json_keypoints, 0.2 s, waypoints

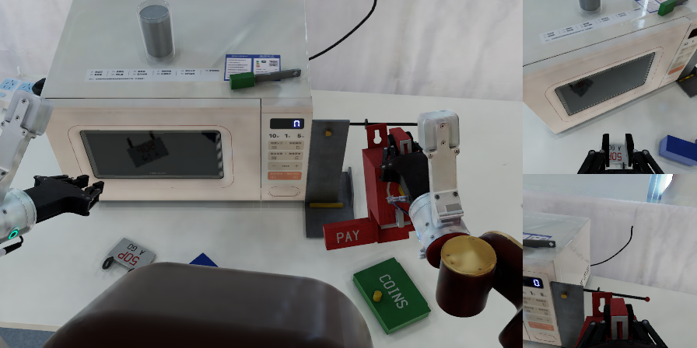R 586 -182 259, 97 19 -18, 20 -97 10, 18. L 480 270 242, 76 -30 -58, -37 -93 0, 20. Camera -46 -22 939, 63 5 -78, 8 -100 0
{"right": {"points": [469.8, -204.4, 279.9, 581.9, -163.6, 257.0, 589.6, -200.5, 260.7]}, "left": {"points": [388.8, 305.7, 310.6, 472.7, 251.1, 241.5, 487.3, 287.9, 241.5]}}

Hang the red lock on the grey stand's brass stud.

{"right": {"points": [454.4, -175.2, 252.9, 571.0, -145.4, 248.0, 574.4, -165.1, 249.3]}, "left": {"points": [388.8, 305.6, 310.9, 472.6, 250.8, 241.8, 487.4, 288.0, 241.8]}}
